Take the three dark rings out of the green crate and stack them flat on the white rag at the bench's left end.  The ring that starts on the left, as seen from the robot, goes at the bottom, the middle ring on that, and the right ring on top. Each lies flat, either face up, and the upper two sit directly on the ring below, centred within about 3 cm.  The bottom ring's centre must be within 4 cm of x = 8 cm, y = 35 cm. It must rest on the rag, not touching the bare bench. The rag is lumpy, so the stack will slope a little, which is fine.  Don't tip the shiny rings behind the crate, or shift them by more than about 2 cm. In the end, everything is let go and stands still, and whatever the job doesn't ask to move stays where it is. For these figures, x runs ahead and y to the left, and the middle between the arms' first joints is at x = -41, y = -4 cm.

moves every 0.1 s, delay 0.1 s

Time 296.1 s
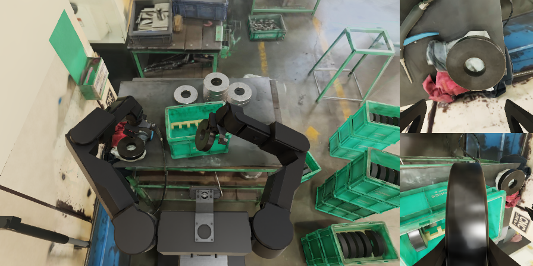C559 R510728387454589502411454497031e595703359 L419761407483598501473496404084e401677352

R500493503502500504490
R499493493502497504490e504506497
R497495476501490504490e508507495
R497495467501487504490e510507494
R497496475501491504490e506507496
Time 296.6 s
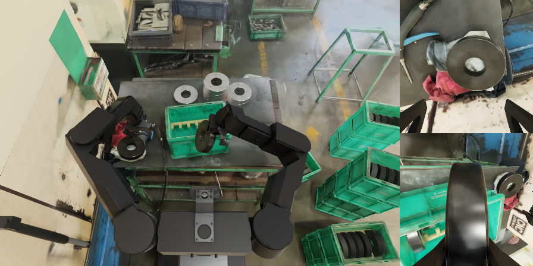C559 R510727383454589500412454492031e596703359 L419761407483598501473496404084e401677352

R497496490502496504490
R499496502503500504490
R500496505502501504490
R500496504501501504490
R500496504501501504490
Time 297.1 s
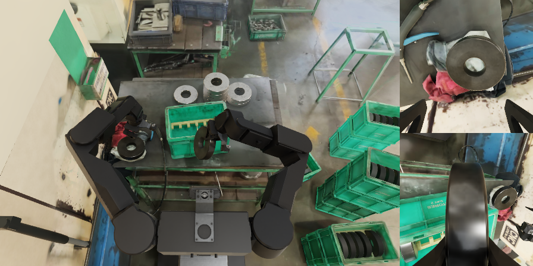C559 R509727377454588496413453486031e597703358 L419761407483598501473496404084e401677352

R500496504501501504490
R500496504501501503490
R500496504501501503490
R500496504501501504490
R500495504501501504490
R500495504501501504490
R500495504501501504490
R500495504502501504490
R498496492501497504490e503508498
R495497470501488505490e505509496
R494498459501484505490e506510496
R496498468501489504490e503510497
R497497488501496504490
R498497503501501504490
R498497507501502505490
